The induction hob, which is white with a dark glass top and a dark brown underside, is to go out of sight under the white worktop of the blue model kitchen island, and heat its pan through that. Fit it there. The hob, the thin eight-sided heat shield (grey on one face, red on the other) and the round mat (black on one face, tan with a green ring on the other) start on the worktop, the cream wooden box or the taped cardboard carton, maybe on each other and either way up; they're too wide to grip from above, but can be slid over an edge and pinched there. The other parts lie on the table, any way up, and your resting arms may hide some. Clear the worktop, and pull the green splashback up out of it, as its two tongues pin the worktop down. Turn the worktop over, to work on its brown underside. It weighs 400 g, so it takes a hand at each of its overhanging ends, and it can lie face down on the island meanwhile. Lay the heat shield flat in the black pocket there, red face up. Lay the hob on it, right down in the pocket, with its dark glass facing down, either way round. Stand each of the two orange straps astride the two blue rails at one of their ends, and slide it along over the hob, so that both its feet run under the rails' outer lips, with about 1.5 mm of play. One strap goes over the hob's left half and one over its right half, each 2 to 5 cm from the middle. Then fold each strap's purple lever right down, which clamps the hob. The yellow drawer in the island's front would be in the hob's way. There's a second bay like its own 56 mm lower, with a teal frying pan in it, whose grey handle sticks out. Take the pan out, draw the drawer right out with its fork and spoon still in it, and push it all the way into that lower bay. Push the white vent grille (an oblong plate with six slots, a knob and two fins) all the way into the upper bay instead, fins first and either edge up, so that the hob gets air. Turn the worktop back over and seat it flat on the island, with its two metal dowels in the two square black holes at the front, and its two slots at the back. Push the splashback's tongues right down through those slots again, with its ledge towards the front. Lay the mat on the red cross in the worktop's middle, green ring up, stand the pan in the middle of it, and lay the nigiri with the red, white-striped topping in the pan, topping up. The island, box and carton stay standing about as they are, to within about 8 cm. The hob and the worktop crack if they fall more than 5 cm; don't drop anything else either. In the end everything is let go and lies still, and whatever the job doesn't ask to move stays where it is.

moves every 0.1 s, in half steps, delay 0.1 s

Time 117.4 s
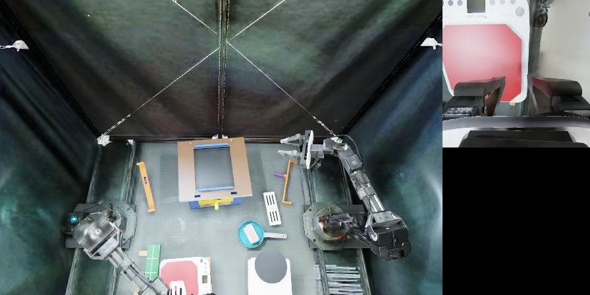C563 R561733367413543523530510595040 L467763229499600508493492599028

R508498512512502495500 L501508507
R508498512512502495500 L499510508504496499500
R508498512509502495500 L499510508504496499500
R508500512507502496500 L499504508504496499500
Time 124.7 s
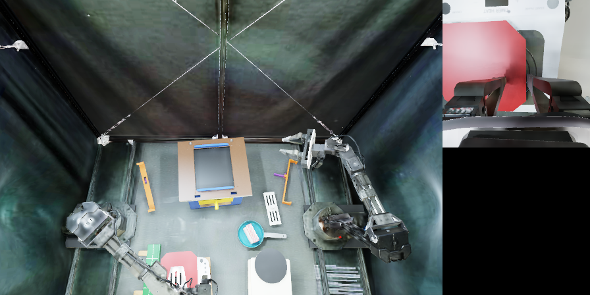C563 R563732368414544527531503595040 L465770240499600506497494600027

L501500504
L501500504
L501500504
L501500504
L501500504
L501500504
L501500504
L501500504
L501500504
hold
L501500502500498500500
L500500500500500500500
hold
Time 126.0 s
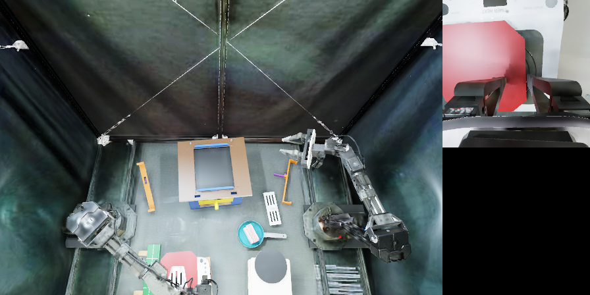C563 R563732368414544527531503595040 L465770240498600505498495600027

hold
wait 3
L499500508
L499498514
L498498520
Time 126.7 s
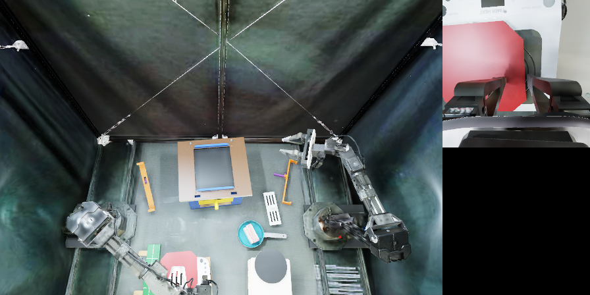C563 R563732368414544527531503595040 L465770240498600505499495600027

L498496525504496499500
L498496528504494499500
L499496533504494499500
L502496530504492499500
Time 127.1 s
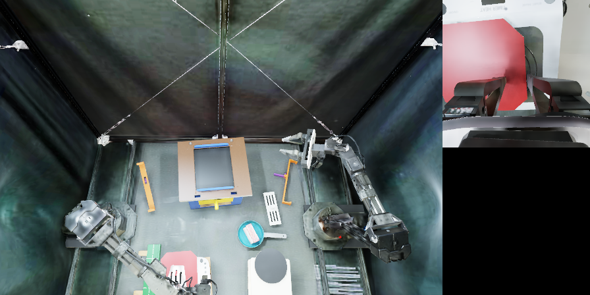C563 R563732368414544527531503595040 L464770241498600504501496600027

L502494524504492499500
L504496520504492499500
L504496520504494499500
L500500500500500500500
hold
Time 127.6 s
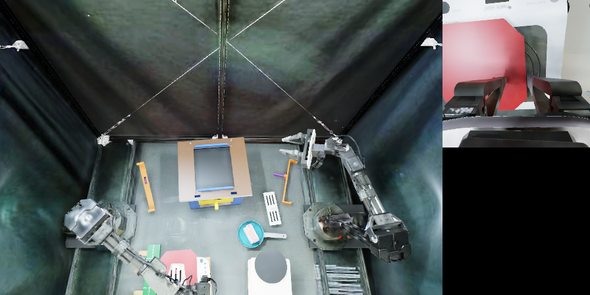C563 R563732368414544527531503595040 L464770241498600503501497600027

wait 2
L501500504
L501500504
L501500504
L501500504
L501500504
L501500504
L501500504
L501500504
L501500504
L500500503
L500500500500498500500
hold
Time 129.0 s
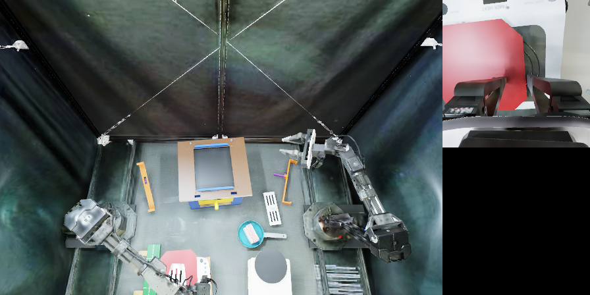C563 R563732368414544527531503595040 L464769241498600503503498600027

hold
hold
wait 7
L500464503
L500426503
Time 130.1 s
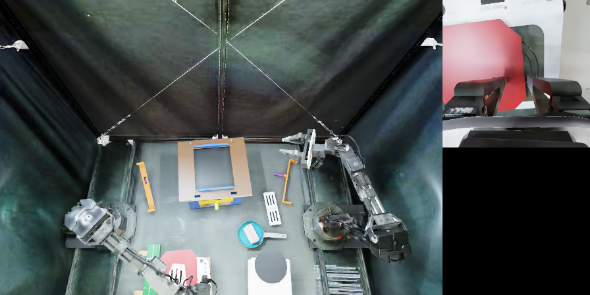C563 R563732368414544527531503595040 L464769241497600501503499600027

L501424520489498499500
L503436537472496498500
L507458557461492497500
L507480570459488498500
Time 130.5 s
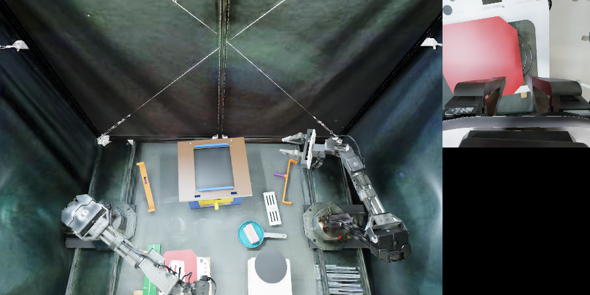C563 R563732368414544527531503595040 L463759242496599490506510599027

L506494571460488500500
L502500570459488501500
L499502569459488501500
L497504571457488500500
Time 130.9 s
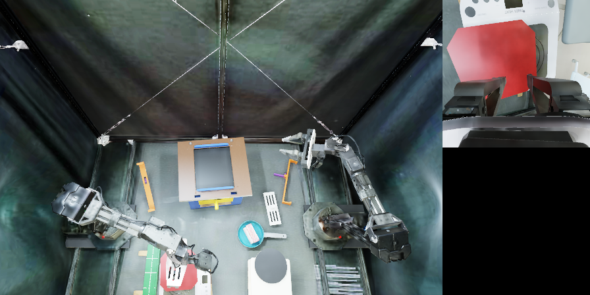C563 R563732368414544527531503595040 L465758254496593464504536593027

L495506568456488501500
L493508566457488502500
L492510565457488502504
L490510562457490502500
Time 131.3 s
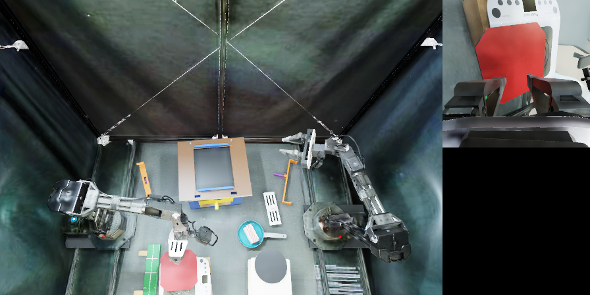C563 R563732368414544527531503595040 L465760265500580440501560580028

L488512560456490504500
L488518557454490505500
L489520552454490505500
L490518543459492504500
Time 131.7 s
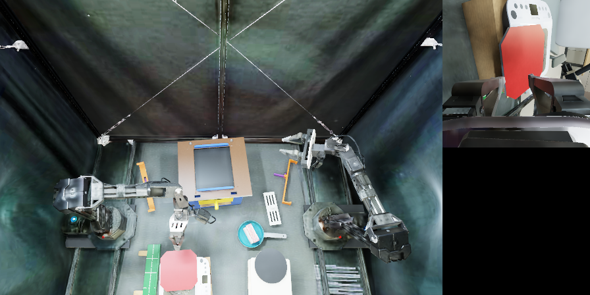C563 R563732368414544527531503595040 L464763277505558419500582558031

L488512529470494505500
L489514512473496505500
L490518501473496505500
L490512498481498506500
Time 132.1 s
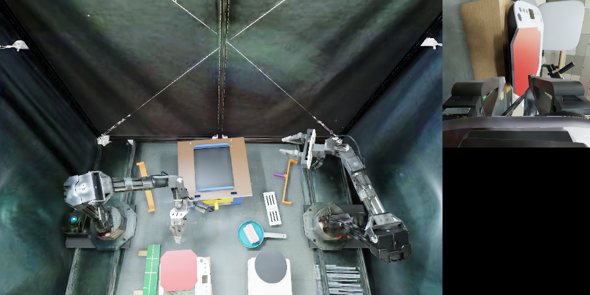C563 R563732368414544527531503595040 L464765281508545411500589545031

L492506494490498506500
L492506488494500505500
L491508484497500505500
L492506481497502505500
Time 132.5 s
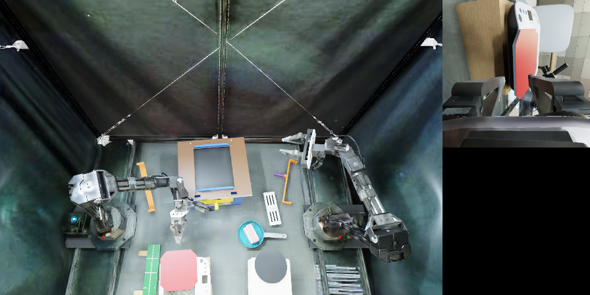C563 R563732368414544527531503595040 L464767280510539409499592540031

L492506478497502505500
L490504482498502507500
L490504488500502506500
L491502492500502506500
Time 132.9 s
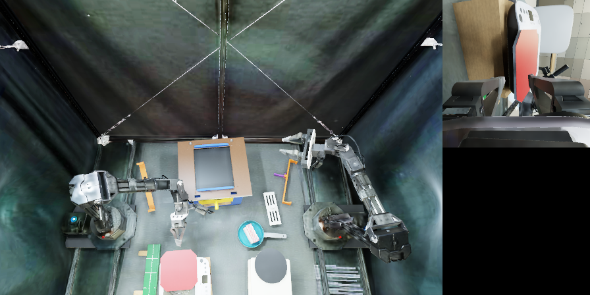C563 R563732368414544527531503595040 L464768278511539409499592539031

L489500493497502505500
L489498493497502505500
L489498493497502505500
L488500495498504507500
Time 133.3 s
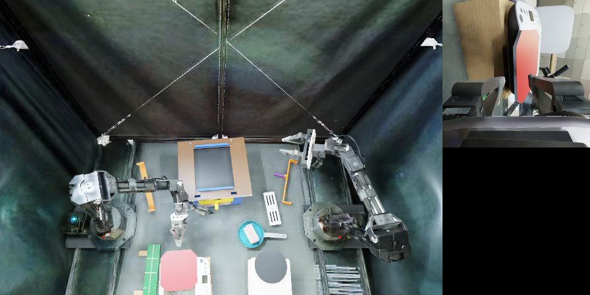C563 R563732368414544527531503595040 L465768278511539409499592539031

L488498495498504507500
L490500495498504507500
L490500495500502506500
L490498495500502506500
L490498495498502504500
L489498493497504505500
L489498493497504505500
L489496493497504505500
